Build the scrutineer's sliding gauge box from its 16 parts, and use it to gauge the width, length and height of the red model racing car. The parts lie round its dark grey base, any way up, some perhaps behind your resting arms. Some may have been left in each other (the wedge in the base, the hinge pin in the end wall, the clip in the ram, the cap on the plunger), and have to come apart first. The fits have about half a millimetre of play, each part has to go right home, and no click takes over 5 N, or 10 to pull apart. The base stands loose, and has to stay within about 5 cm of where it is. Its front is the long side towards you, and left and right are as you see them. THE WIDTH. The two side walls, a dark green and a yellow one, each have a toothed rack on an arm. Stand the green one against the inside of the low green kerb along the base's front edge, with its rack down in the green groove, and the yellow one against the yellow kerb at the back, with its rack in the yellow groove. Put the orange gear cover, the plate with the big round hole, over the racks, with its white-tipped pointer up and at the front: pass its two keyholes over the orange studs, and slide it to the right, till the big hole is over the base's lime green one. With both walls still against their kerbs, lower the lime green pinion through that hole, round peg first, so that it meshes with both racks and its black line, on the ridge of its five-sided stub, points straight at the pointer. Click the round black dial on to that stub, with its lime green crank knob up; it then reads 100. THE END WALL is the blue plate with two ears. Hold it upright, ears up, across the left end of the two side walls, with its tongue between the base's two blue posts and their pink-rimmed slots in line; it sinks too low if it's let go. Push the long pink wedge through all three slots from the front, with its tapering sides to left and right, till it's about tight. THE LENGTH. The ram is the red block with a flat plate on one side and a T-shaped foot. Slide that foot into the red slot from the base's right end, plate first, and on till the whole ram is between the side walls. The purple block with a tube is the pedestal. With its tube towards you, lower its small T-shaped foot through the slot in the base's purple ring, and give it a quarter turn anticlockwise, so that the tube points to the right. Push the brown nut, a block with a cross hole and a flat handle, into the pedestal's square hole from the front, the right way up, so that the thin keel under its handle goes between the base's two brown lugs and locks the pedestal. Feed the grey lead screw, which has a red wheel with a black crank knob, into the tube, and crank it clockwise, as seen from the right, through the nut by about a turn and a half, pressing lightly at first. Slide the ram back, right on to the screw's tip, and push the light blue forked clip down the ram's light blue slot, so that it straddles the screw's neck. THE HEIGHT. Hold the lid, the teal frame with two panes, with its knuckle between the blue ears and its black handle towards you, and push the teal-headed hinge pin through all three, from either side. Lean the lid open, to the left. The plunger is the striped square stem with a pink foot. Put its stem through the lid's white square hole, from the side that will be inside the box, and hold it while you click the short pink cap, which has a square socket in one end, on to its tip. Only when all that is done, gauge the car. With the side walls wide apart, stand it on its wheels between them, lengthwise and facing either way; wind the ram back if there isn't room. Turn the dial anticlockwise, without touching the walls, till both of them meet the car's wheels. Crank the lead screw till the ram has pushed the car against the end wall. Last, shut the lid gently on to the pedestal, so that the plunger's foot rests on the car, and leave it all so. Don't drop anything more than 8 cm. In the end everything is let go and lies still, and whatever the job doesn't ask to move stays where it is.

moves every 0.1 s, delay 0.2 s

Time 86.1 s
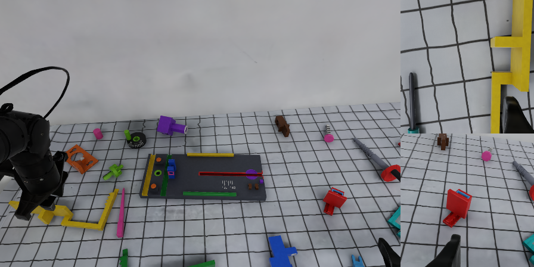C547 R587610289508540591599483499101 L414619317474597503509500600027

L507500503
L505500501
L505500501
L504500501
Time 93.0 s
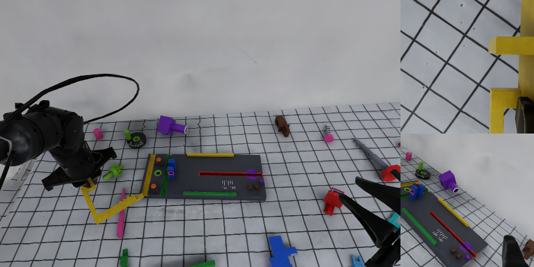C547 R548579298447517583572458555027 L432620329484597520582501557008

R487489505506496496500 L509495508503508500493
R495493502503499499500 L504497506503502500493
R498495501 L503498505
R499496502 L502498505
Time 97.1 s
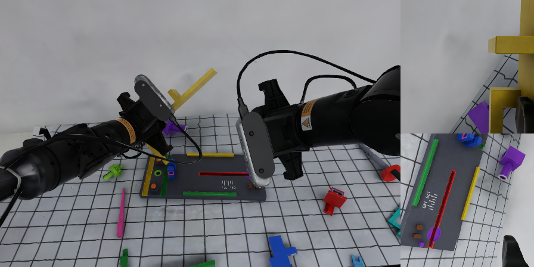C547 R517579323458571557475431568027 L481591348546540580558554439008

L535516482508521506493
L526517485505516505493
L521516487503513504493
L518514488502511503493
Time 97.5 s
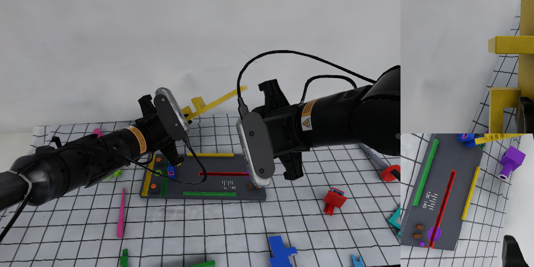C547 R517579323458571557475431568027 L490593344559536572542563435008

L516514488502510502493
L514513489501509502493
L511512491501508501493
L508511493500506501493
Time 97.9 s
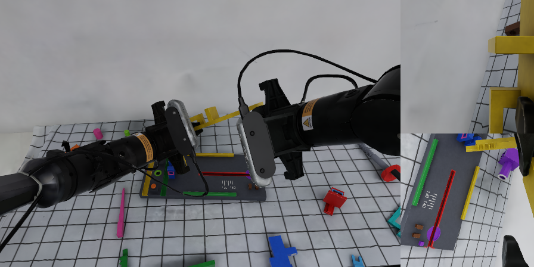C547 R517579323458571557475431568027 L496595340566535566532567433008

L507510493500505501493
L507511493500504501493
L508511493500505500493
L508511493500505500493
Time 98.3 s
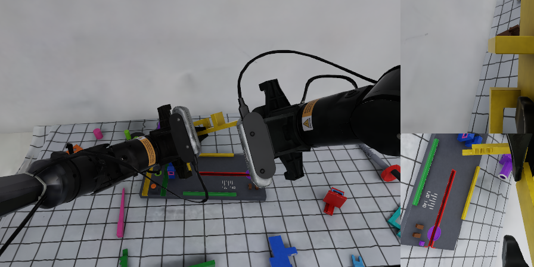C547 R517579323458571557475431568027 L498596338569535563527568432008

L505509496499503500493
L502508497
L501508498
L501508499
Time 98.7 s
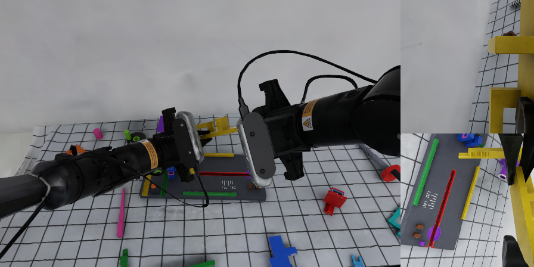C547 R517579323458571557475431568027 L499597337571534561525569432008

L501507499
L501507499
L500506499
L500504499
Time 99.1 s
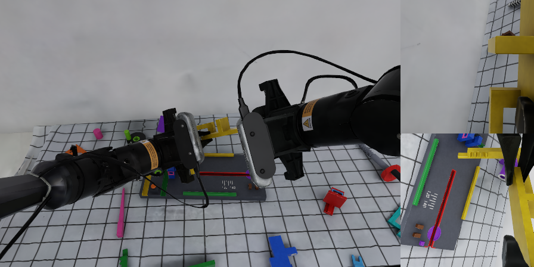C547 R517579323458571557475431568027 L499598337572535561525569432008

L500502500
hold
hold
hold
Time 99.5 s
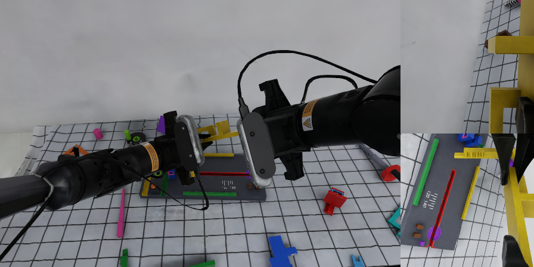C547 R517579323458571557475431568027 L499599336572535560524568431008

hold
R499503503
R498506506501501501500
R495513513502501502500
R492518519503501503500
R493516517502501503500
R492515516
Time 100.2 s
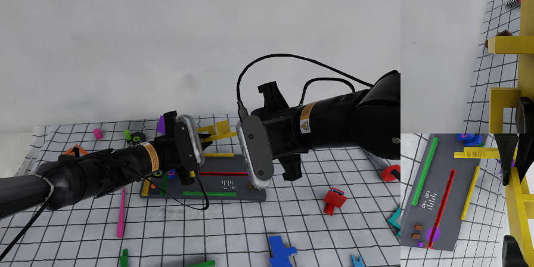C547 R516583325458570558476430567027 L499599336572535560525568431008

R492512515
R491512514
R492511513
R494506509
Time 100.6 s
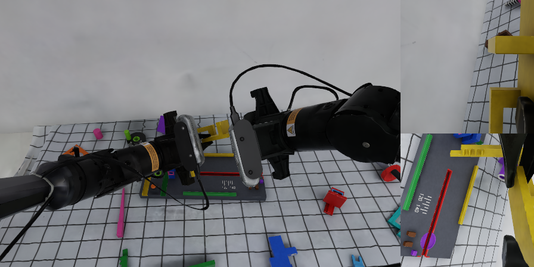C547 R515587329458569558476429566027 L499599336572535560525568431008

R494504509
R494503509
R493504509
R493504510501501503500
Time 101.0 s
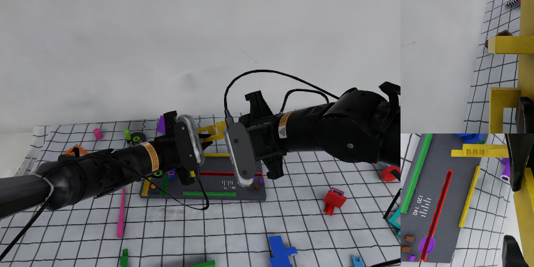C547 R513589331458570558475430567027 L499599336572535560525568431008

R494502509501501503500
R495501508
R496501507
R496500506
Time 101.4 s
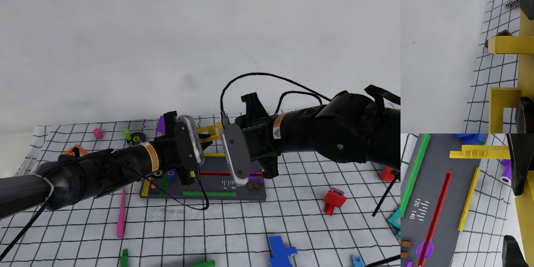C547 R512591332458569558476429566027 L499599336572535560525568431008

R497499505
R497498505
R497498505
R497498505501502502473
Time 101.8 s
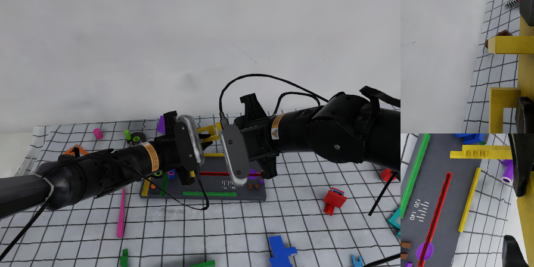C547 R512591332458569558475429566027 L499599336572535560525568431008

R498498504500501502473
R499500501500501501488
R500502500500500500493
R500501500500500500493
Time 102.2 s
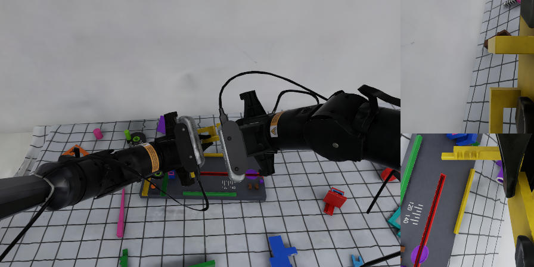C547 R511590333457568559478428566008 L499599336572535560524568431008

R500501500500500500493
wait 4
L500499500500500499514
L500499500500500499513
L500499500500500500510
R500497500
R500496500
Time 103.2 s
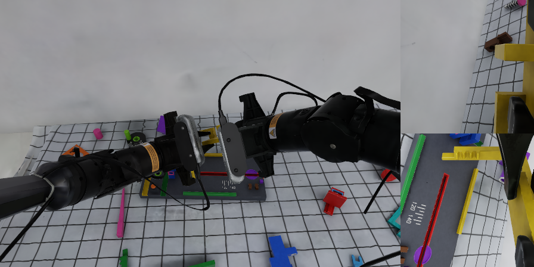C547 R511592333457569559478429567008 L500598336572535560526567430019

R500497500
R500497500 L497500499
R500497500 L494499497
R500497500 L489496492
R500497500 L485495488
L486497489
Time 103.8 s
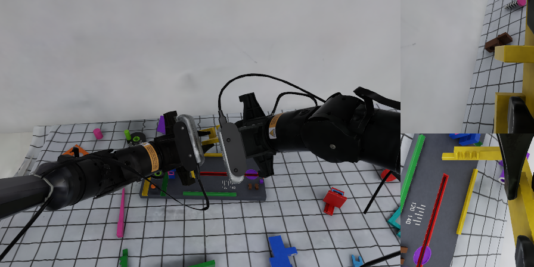C547 R511591334457568559478428566008 L499597336572534560525568431020

L488499489
L489499489
L489499489
L491500489
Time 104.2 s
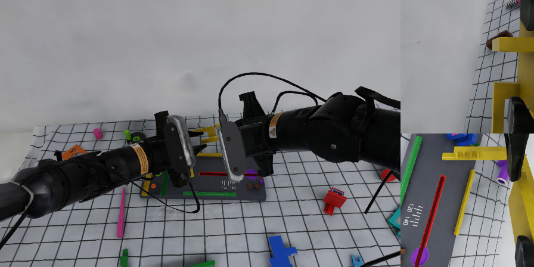C547 R511591334457568559478428566008 L495595333572534561525569432020

L492502489
L495503491
L495503491
L494503491
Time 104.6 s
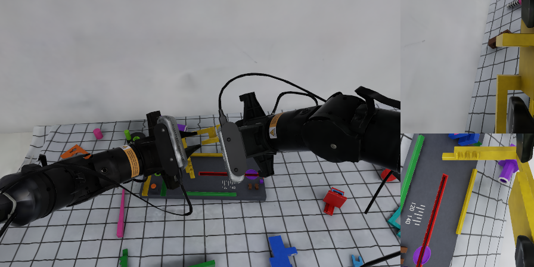C547 R511591333457568559478429566008 L492594331572534561525569432020

L494503491
L496504492
L498505494
L499506495
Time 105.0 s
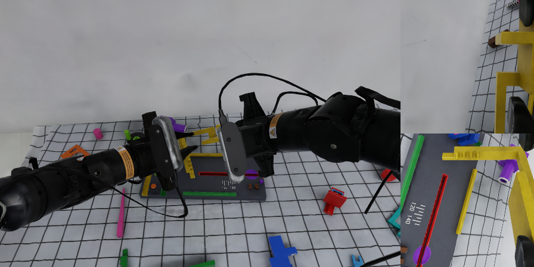C547 R511591333457568559478429566008 L491593330572534561525569432020

L499506495
L499506495
L499505496
L499502498
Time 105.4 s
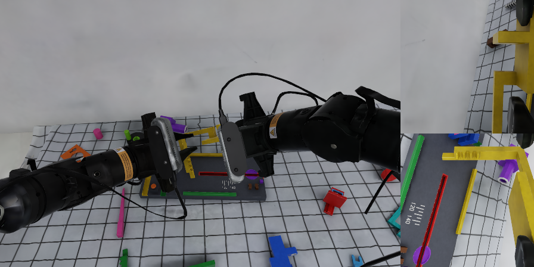C547 R511591333457568559478429566008 L491594329572534560525568432020

hold
hold
hold
R499502502497501501493 L494500505500496501500
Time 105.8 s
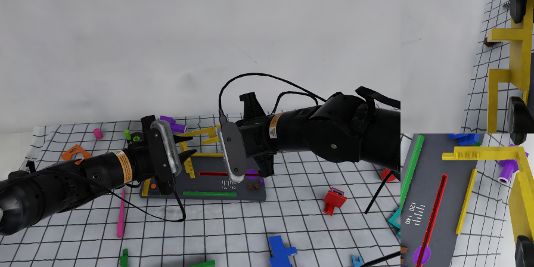C547 R511591333457568559478429566008 L491594329572535560525568431020

R499504504494502501493 L487500509500493501500
R498508508489504504493 L475500517501488503506
R496513511485505506493 L464501523501483504506
R496515510485505506493 L465501522501484504500
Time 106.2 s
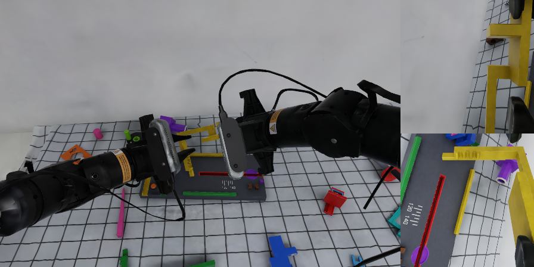C547 R511590335457569558480430569008 L488593330569535563527569433022

R494514508484504507493 L462502521501483505505
R492512508484503508493 L460502520500482505505
R491510508485503508493 L462502518500483505500
R489508508485501510493 L459503516499483505500
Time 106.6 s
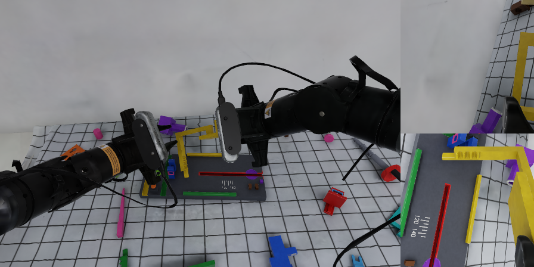C547 R510593338454574549489441580008 L477593337555536575535571439029

R488507508484501512493 L456504514498482506500
R488506507486500511493 L459504512498483505500
R486503507486499512493 L457506509496483505508
R485500508486498514493 L455507506495483505508
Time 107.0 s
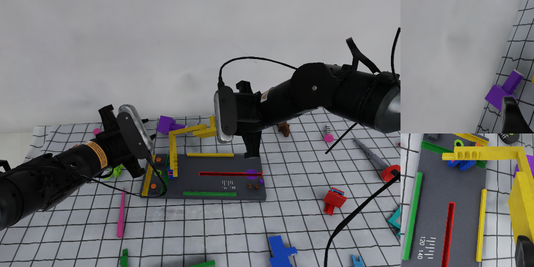C547 R506594342445574538497453588008 L463594342537540584543573447031

R487499507488498513493 L458507504495484505505
R487502508488498514493 L458508501494484504505
R486505509487497514493 L457509498493483504505
R487507509488497513493 L460509497493484503500
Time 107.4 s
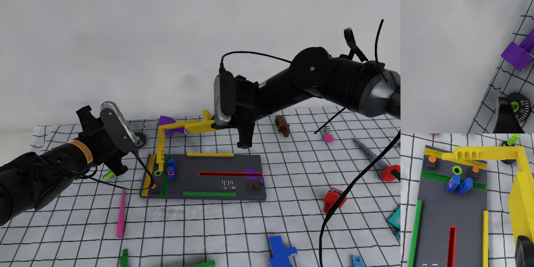C547 R502592345436570531502462592008 L452596343522545587547573450039

R487516510486497512493 L460511493491485503505
R488523510485497512493 L459513489490484502505
R489525509486497511493 L463512488490486501500
R491531508485498511493 L466514485489487500505
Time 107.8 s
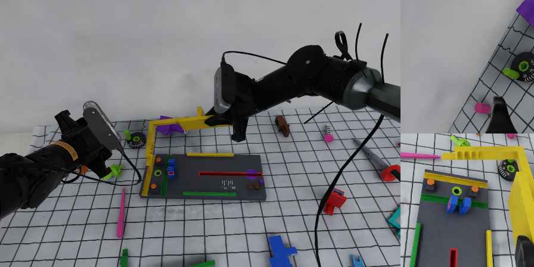C547 R499596350427565521505473596008 L439599342506552585554570453045

R492536508485498511493 L468515482488487499505
R493535507485498510493 L470515481488488499500
R494537507487498510493 L472518476486488496505
R495537505488498510493 L474520471484488494505
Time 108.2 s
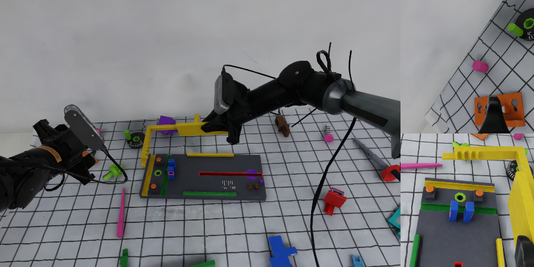C547 R497607355421560513507487599008 L429602337494561579561565455049

R496527502491498508493 L482517475487491495500
R497525500493498506493 L489517471485492491500
R498524498495499505493 L492518467484493489500
R498525497496499505493 L500518463483495484506
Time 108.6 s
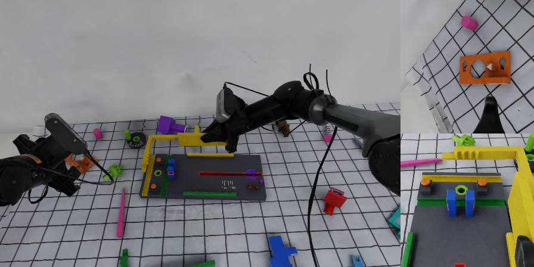C547 R497618357417556508507496600008 L422607329488572569570555455054

R498528496497499504493 L509515463484496481506
R499525497497499503493 L520509467487500478500
R499521497497500502493 L527503471490502476500
R500513497497500502493 L533495477495506475500
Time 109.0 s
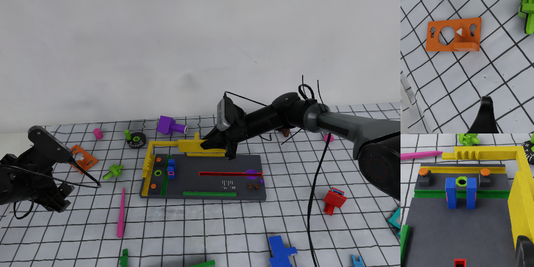C547 R496625357416554507506497600008 L422610318498583555582533453059

R500507497497500502493 L537488482498508475500
R500504497497500502493 L539481488503510475500
R500504497496500502493 L537477493506510478500
R500504497496500502493 L529480496506509483500
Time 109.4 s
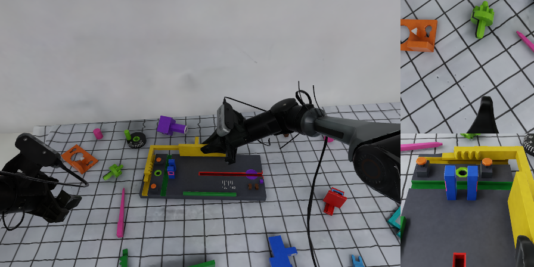C547 R496628357416554507506497600008 L430607312522582553585510449059

R499503497497500502493 L524481498506508487500
R499502497497500502493 L520483498506507489500
R499501496 L518483499506506490500
R500501496 L516485499505506491500
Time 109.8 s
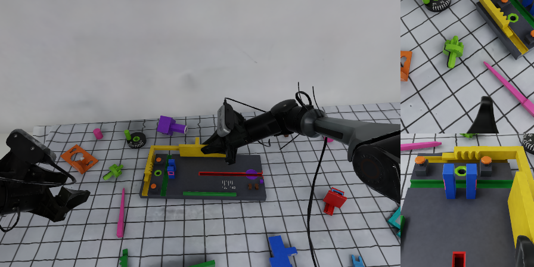C547 R496628357416553507507498600008 L436600312537573557583501445059

R500501497 L515487499504506492500
R500500498 L513490499503505494500
R500500499 L511490499504505495500
L510489499504504495500
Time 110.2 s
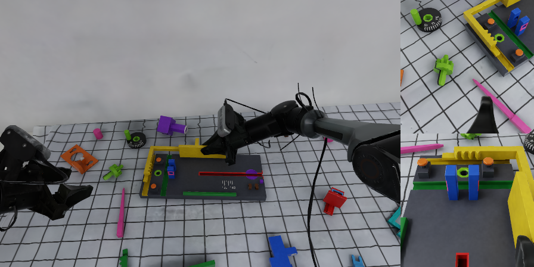C547 R496629356415553505506500600008 L439596312544567559581498442059

L511489499504504495500
L511490499503504495500
L510493499502504496500
L508495499502504496500
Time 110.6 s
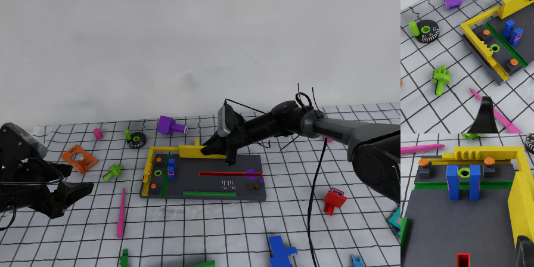C547 R496629356415553505506500600008 L440594312546564561581498441059

L507496499501503497500
L506497498501503498500
L506498498500503498500
L506498498500503498500
